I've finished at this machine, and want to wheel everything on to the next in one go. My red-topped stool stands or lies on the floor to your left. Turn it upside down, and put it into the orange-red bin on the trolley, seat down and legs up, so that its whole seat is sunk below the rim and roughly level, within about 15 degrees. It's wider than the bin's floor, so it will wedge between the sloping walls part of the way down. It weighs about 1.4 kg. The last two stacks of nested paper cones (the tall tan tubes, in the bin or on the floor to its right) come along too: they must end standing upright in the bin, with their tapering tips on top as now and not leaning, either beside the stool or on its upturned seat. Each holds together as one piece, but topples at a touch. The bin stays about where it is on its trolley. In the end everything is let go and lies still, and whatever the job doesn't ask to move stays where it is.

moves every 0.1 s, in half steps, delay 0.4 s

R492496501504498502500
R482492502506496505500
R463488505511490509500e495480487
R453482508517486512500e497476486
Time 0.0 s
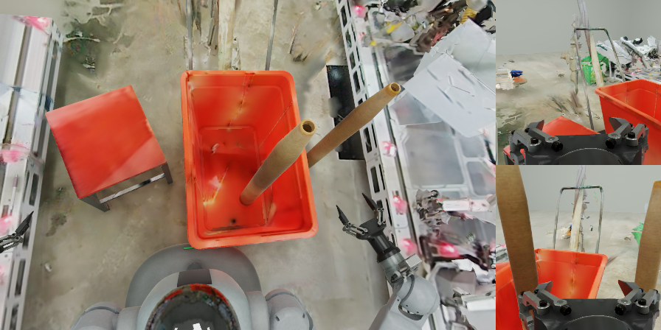C571 R617716293461525588592501540097e612733151 L389716285534526590594499465097e403734144

R443486511519484516500
R434480514522482518500
R453488510515488513500
R455486510515486513500e507512511
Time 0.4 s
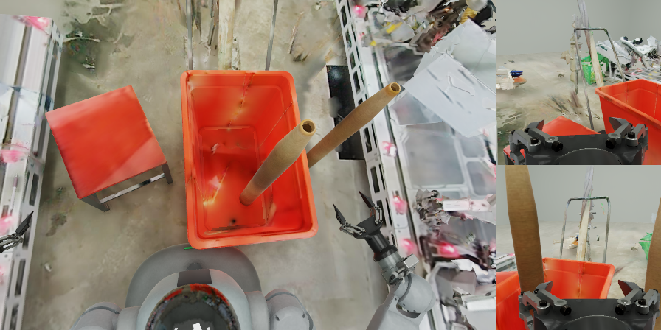C571 R611713294455517588589502545097e611733151 L389716285534526590594499465097e403734144

R442476515523482516500e512520521
R455488512513488511500
R453486514515486511500
R442474519523482516500
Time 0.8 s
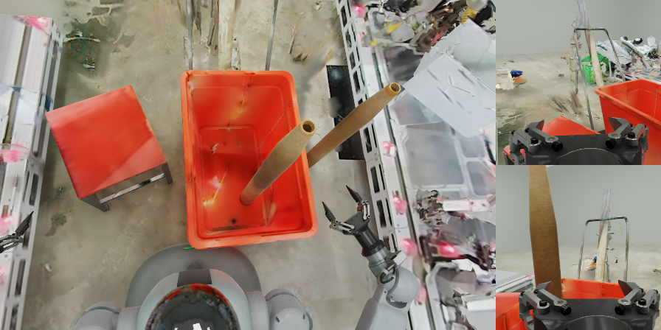C571 R601709296445501584584505555097e611736152 L389716285534526590594499465097e403734144

R456486516515486513500
R464490515511488511500
R462482517515488511500
R462484519515488511500
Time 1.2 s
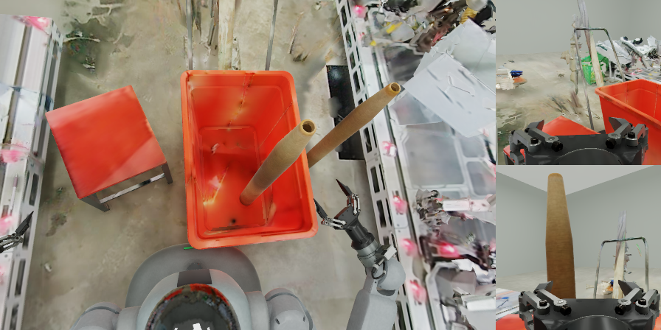C571 R591705299438484577577504563097e613740157 L389716285534526590594499465097e403734144

R479492512509492509500
R483496510507494507500
R483492512507494507500
R483492512507492507500
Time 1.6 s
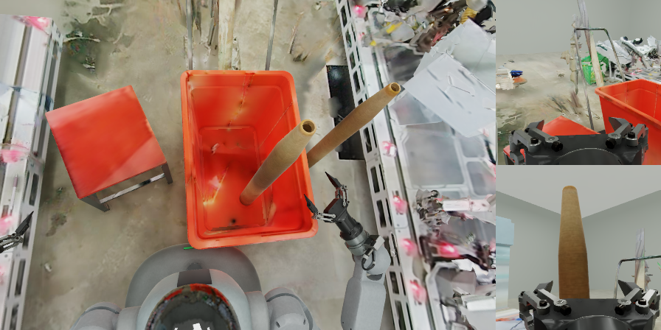C571 R583702302433471568571503571097e617744163 L389716285534526590594499465097e403734144

R487494511506494505500
R489496507504496504500
R489494505504496504500
R491496507504496502500
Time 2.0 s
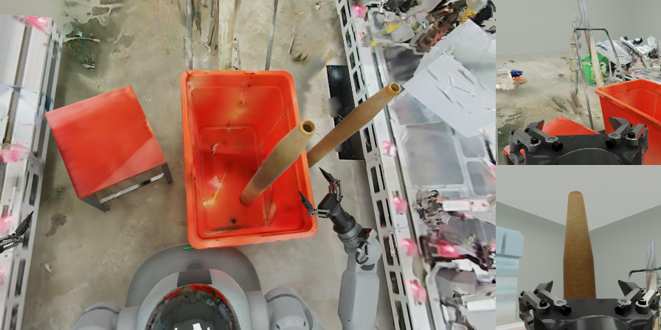C571 R579700304431463563567502574097e619746168 L389716285534526590594499465097e403734144

R493496507504498502500
R493496505504498502500
R494496503504498502500
R498498504
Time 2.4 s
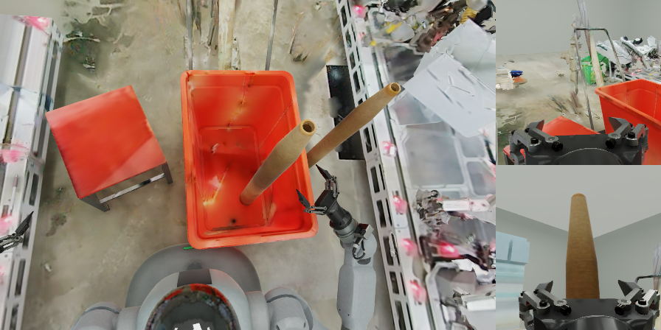C571 R576699305430460559565501576097e621747172 L389716285534526590594499465097e403734144

hold
hold
hold
hold
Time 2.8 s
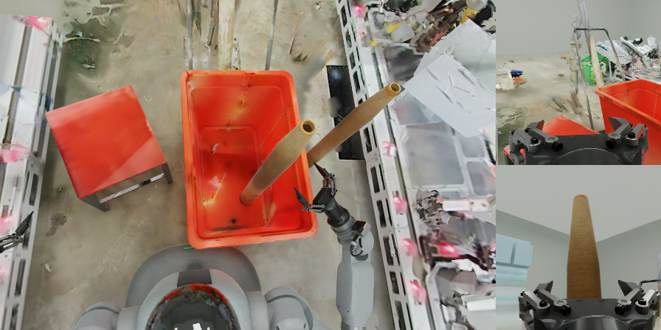C571 R575698306430457557563500577097e622748174 L389716285534526590594499465097e403734144

R483498514
R465500529
R444500537
R440500539
R445500531
R464502517
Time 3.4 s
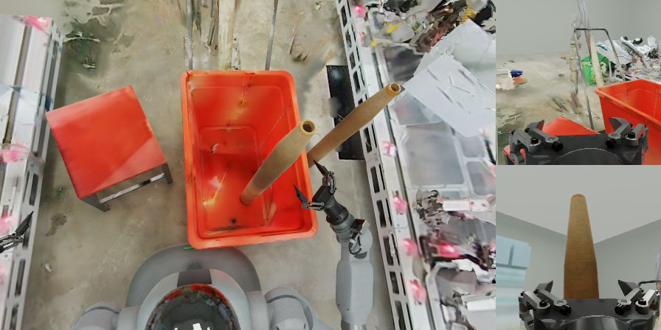C571 R574698309431457558564500577097e624748176 L389716285534526590594499465097e403734144

R473502514
R474500518
R470500515
R475502512
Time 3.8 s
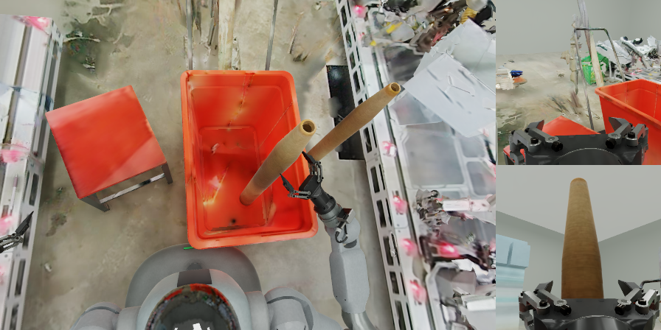C571 R564698316431457558564500577097e628747184 L389716285534526590594499465097e403734144

R479502510
R483500508
R487500505
R487500505
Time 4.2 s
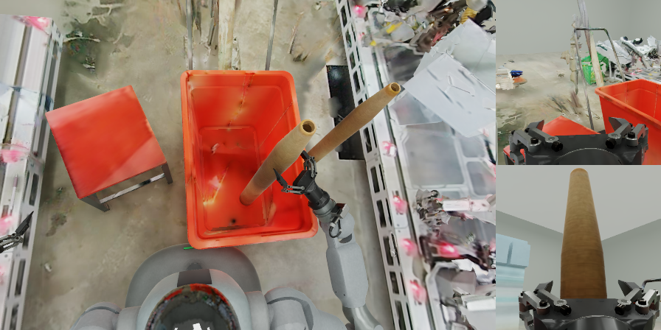C571 R560698319431457558564500577097e631745188 L389716285534526590594499465097e403734144

R487500505
R487500505
R490500503
R492500501500498500460
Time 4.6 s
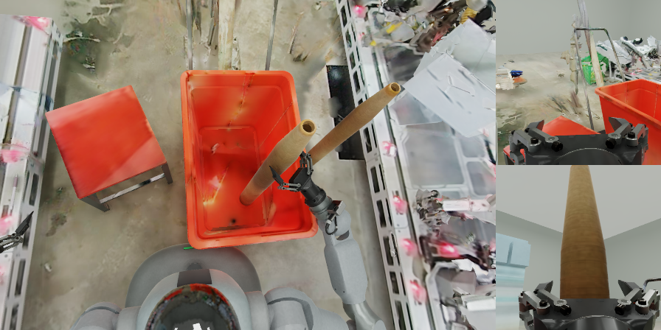C571 R557698321431457557564500577097e632745191 L389716285534526590594499465097e403734144

R496498500500500500460
R498498500500500500460
R500500500500500500460
R498500498500500500460
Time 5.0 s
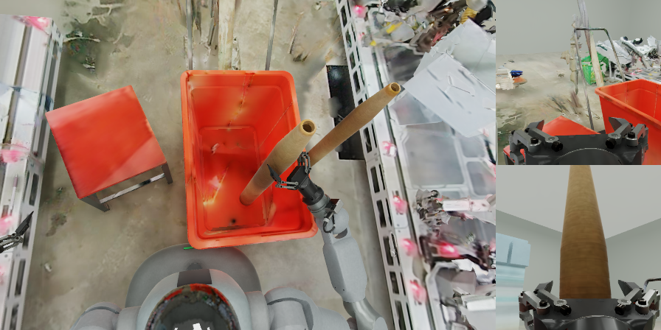C571 R556698322430457557563500577093e633744192 L389716285534526590594499465097e403734144

R498500498500500500460
R498500498500500500460
hold
hold
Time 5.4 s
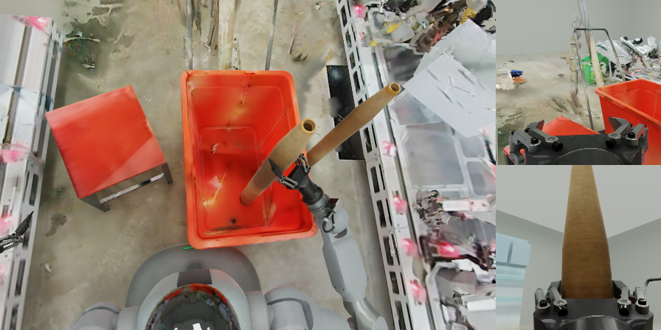C571 R556698322430457557563500577068e633744193 L389716285534526590594499465097e403734144

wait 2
R500484500
R500470500
R500444498
R501418494
R507394493508500501490
R511382495508500501490
R516370496508502499490
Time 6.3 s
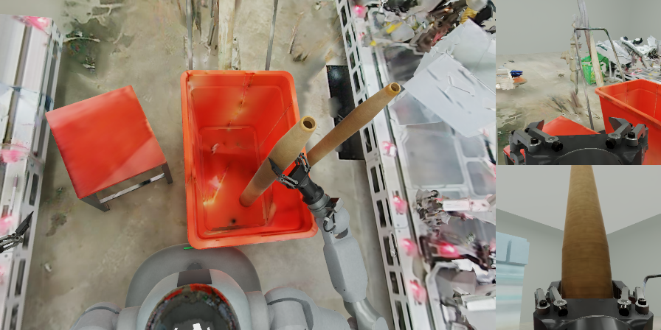C571 R555697323430459559564502577068e633744193 L389716285534526590594499465097e403734144

R521364494508502499490
R523362494508502499490
R526362498506504499490
R526362498506504499490
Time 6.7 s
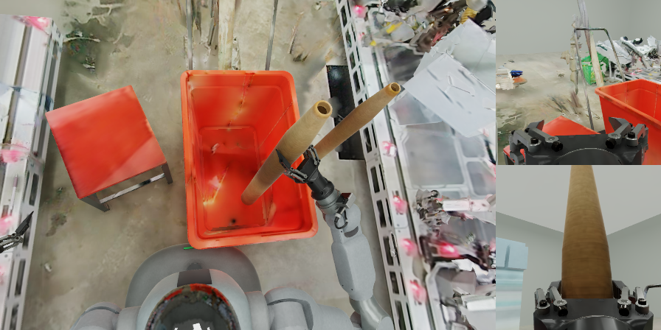C571 R557680324431459559564503577068e636740198 L389716285534526590594499465097e403734144

R526360496508504501490
R526362498508504501490
R528362499506504501490
R528362497506504501490
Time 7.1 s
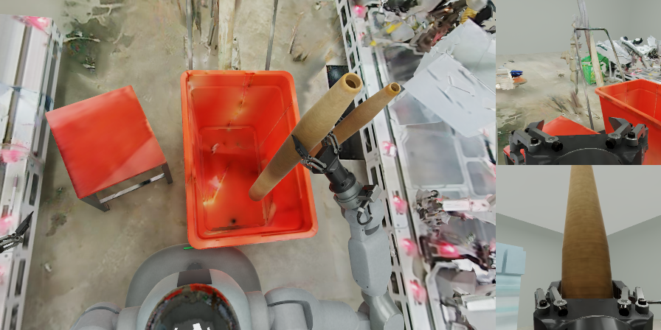C571 R561656324431459560564503576068e640733206 L389716285534526590594499465097e403734144

R529358495508504501490
R530358497508504501490
R530358497506504501490
R529372495506504501490
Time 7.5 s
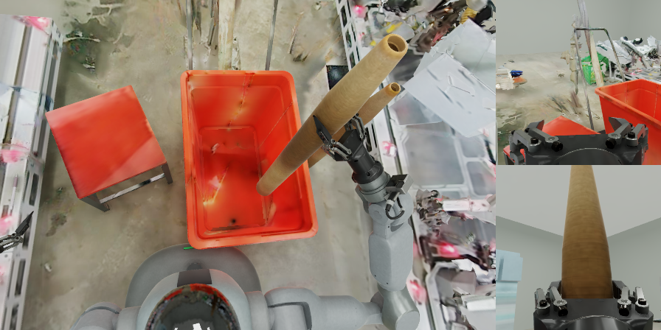C571 R565633325432459561566503575068e644719213 L389716285534526590594499465097e403734144

R525384492506504501490
R519412492506502501490
R515430489506502503490
R511454489506502503490
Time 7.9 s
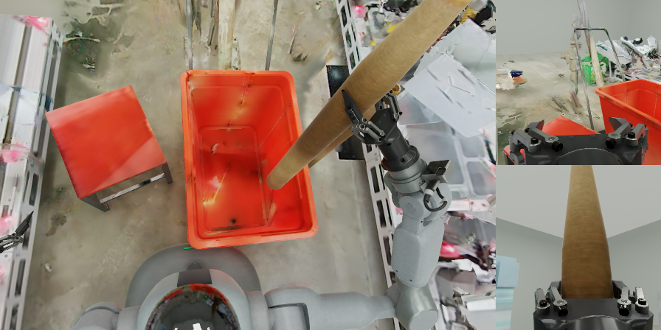C571 R570610326433459561567502574068e646704219 L389716285534526590594499465097e403734144

R507470489
R507476489
R507476489
R507476489
